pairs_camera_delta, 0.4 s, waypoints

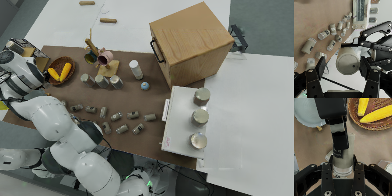R -654 -87 889, -21 24 95, 54 -78 31, 40. L -691 -109 893, 88 46 12, 22 -18 -96, 67. Camera 936, -17 -35 -92

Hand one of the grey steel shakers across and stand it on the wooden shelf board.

R: position x=+1 y=+1 z=-3 rotation rx=-0.5 ry=-0.4 rz=-0.7 grip=-39 | L: position x=+3 y=+3 z=-6 rotation rx=+1.0 ry=-0.1 rz=-1.4 grip=+1
